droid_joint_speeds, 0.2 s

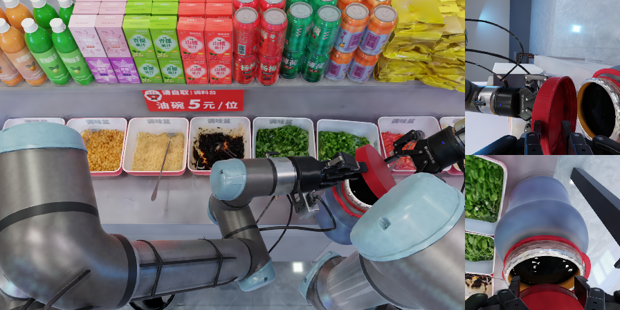R joints 43 -91 114 -79 -72 -154, 362 -418 302, -13 60 -79, -98 -21 1, 68. L joints 20 -62 112 -212 -97 -88, 338 -307 385, 20 -93 -31, -6 30 -95, 27. Camera 0 -36 1117, 46 0 -89, -1 -100 0

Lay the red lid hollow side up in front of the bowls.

[-0.02, 0.07, -0.04, 0.12, 0.03, -0.05, 0.43, 0.00, 0.11, -0.04, -0.27, 0.00, -0.02, 0.69]
